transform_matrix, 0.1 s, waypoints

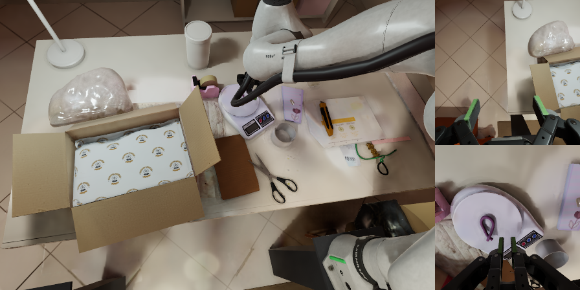R 575 -275 91, -11 -2 -99, -24 -97 5, 16. L 352 541 412, 49 1 -87, 1 -100 0, 91. Camera 109 -14 809, 37 -13 -92, -16 -98 8
right matrix: 0.963 -0.245 -0.110 0.575 -0.248 -0.968 -0.019 -0.275 -0.102 0.046 -0.994 0.091; gripper: 0.016
left matrix: 0.874 0.009 0.487 0.352 0.006 -1.000 0.008 0.541 0.487 -0.004 -0.874 0.412; gripper: 0.091

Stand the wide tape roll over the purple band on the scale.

right matrix: 0.979 -0.188 -0.080 0.530 -0.189 -0.982 -0.011 -0.302 -0.076 0.026 -0.997 0.095; gripper: 0.058
